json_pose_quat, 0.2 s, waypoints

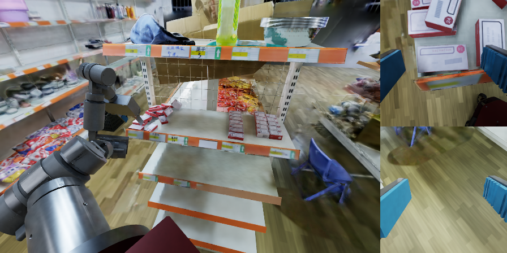R 505 -383 -236, 71 -3 -70, -5 -100 -2, 74. L 281 718 59, 42 22 -88, 48 -88 1, 74. Base. Head 48 33. Camera 26 58 458, 57 61 -55, 72 -69 -1
{"right": {"position": [0.505, -0.383, -0.236], "rotation": [0.002, 0.922, -0.029, 0.386], "gripper": 0.074}, "left": {"position": [0.281, 0.718, 0.059], "rotation": [0.057, -0.938, -0.243, -0.240], "gripper": 0.074}, "base": [0.000, 0.000, 0.000], "head": [0.837, 0.575]}

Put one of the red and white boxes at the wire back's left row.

{"left": {"position": [0.281, 0.718, 0.058], "rotation": [0.058, -0.938, -0.245, -0.238]}}
